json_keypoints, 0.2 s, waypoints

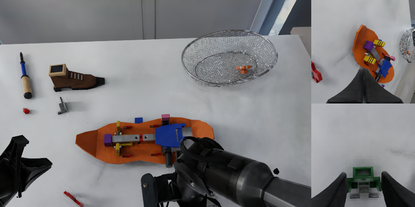R 218 -75 63, 0 2 -100, 99 13 1, 43. L 273 211 154, 56 -49 -67, 50 -44 74, 0. Camera 83 -6 643, 56 -2 -83, -3 -100 0
{"right": {"points": [217.6, -76.5, 182.9, 186.5, -78.7, 62.7, 249.5, -70.5, 63.1]}, "left": {"points": [206.6, 269.6, 234.9, 278.3, 206.4, 161.7, 268.2, 215.3, 146.9]}}

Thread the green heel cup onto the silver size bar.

{"right": {"points": [217.6, -75.4, 175.1, 186.8, -79.0, 54.7, 250.7, -70.3, 55.4]}, "left": {"points": [207.1, 270.6, 233.9, 278.7, 206.6, 161.3, 268.7, 215.4, 146.4]}}
